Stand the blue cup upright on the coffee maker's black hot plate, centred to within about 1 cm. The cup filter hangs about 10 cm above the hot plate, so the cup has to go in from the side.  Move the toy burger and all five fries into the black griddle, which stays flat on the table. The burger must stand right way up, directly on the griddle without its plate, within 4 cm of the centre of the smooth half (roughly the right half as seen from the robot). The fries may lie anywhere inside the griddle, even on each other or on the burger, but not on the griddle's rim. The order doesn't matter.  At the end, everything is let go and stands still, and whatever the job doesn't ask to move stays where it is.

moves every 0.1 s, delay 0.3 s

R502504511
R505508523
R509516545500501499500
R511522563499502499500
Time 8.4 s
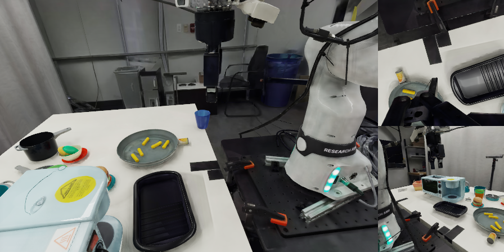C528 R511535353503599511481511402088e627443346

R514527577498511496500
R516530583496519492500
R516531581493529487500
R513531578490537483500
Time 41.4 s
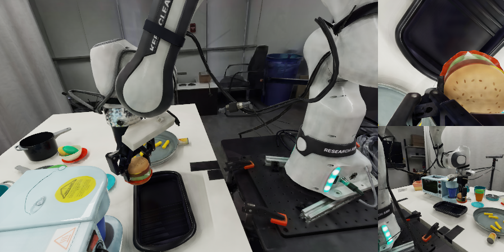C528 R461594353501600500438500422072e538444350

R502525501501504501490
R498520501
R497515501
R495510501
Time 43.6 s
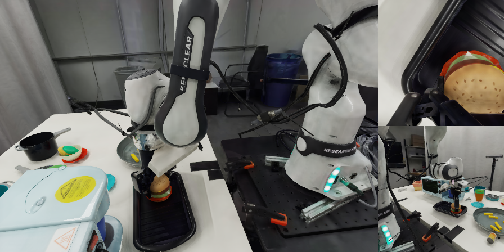C528 R471608351499600500432500427072e533448349

R501500501500500499514
R501500500500500499514
R501499500500500499507
R501489499
R501479499
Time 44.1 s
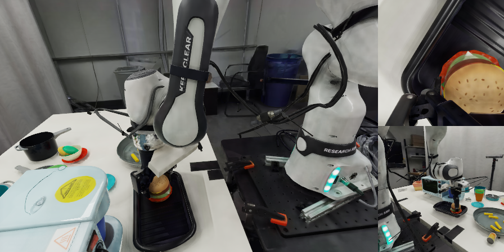C528 R471609352499600500431500427083e533448349

R499459504
R498441509
R489438531499503499500
R481442550499505499500
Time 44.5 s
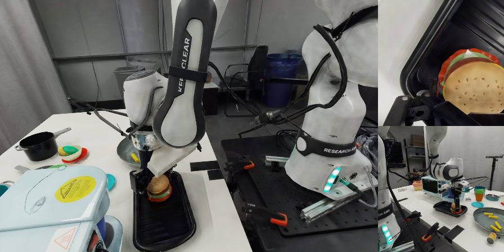C528 R470608352499600501431500427086e533448349

R475460568499509499500
R472476578499512499500
R469492580499514498500
R466502578499515498500
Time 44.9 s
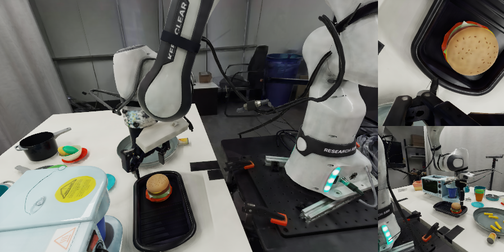C528 R465595360499600501428500431086e540443351

R464510573498513498500
R463514570498511498500
R468517558498507498500
R472518548498503498500
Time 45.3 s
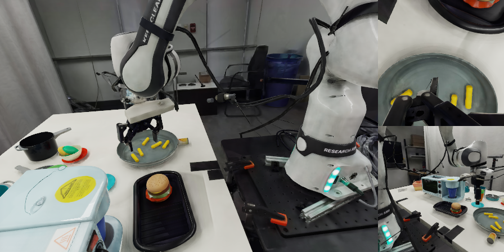C528 R456590385498600501417499444086e538445358

R481519530
R488520516
R494517506
R497513501
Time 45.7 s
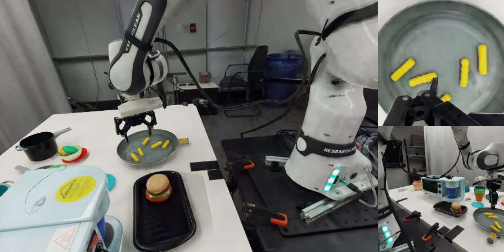C528 R447595403499600502412500452086e529453364

R497507500
R497504500
R497500500
R497497499
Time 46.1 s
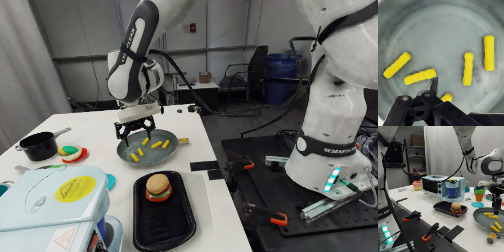C528 R445602406501600502412501452086e524459366

R497496499
R498495499
R498495499
R498496499
